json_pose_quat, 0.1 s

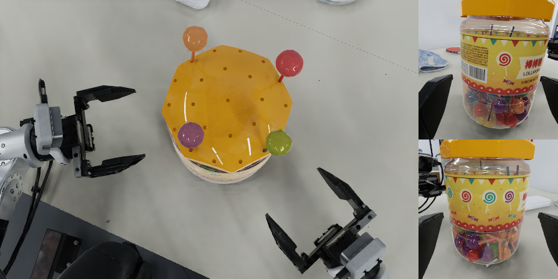R 247 -127 127, 44 88 18, 89 -45 0, 82. L 255 106 119, 52 -84 16, -85 -52 3, 82. Camera 152 -45 829, 17 7 -98, 38 -93 0
{"right": {"position": [0.247, -0.127, 0.127], "rotation": [0.403, -0.547, -0.335, -0.652], "gripper": 0.082}, "left": {"position": [0.255, 0.106, 0.119], "rotation": [0.380, 0.572, -0.305, 0.660], "gripper": 0.082}}

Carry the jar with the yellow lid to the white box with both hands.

{"right": {"position": [0.248, -0.122, 0.130], "rotation": [0.421, -0.537, -0.341, -0.646]}, "left": {"position": [0.247, 0.101, 0.123], "rotation": [0.399, 0.559, -0.313, 0.656]}}
